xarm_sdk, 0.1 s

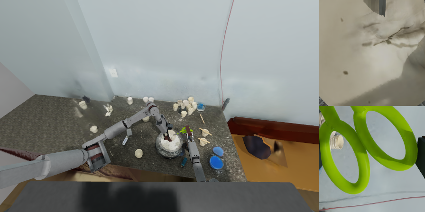R 483 -180 264, 99 3 -12, 11 22 97, 66. L 495 -82 163, -11 -43 -90, -99 13 6, 69. Base. Camera 115 1 878, 69 0 -73, 0 -100 0
right.set_servo_cartesian([482.5, -180.2, 264.0, 97.1, 12.3, 93.1])
right.set_gripper_position(713)
left.set_servo_cartesian([494.5, -81.7, 163.0, 176.1, -26.0, -95.6])
left.set_gripper_position(755)
base.move(0.0, 0.0, 0.0)

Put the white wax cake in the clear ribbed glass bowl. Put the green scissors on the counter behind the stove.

right.set_servo_cartesian([484.0, -170.4, 263.8, 97.1, 12.4, 92.9])
right.set_gripper_position(271)
left.set_servo_cartesian([494.5, -81.7, 163.0, 176.1, -26.1, -95.6])
left.set_gripper_position(302)
